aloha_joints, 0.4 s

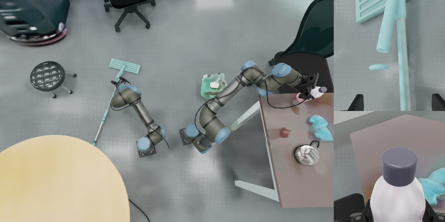R joints -157 -95 -49 -78 46 44, -77 -848 971, -44 -77 -45, -79 57 -20, 62. L joints -70 -151 -94 18 94 59, 787 368 85, 63 26 -73, -41 -69 -60, 87. Camera -284 89 1960, 31 -9 -95, -27 -96 0
[-1.225, -2.637, -1.637, 0.306, 1.634, 1.033, 1.00, -2.740, -1.651, -0.848, -1.356, 0.809, 0.771, 0.71]

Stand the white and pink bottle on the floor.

[-1.225, -2.637, -1.637, 0.306, 1.634, 1.033, 1.00, -2.513, -1.602, -0.876, -1.307, 0.770, 1.009, 0.26]
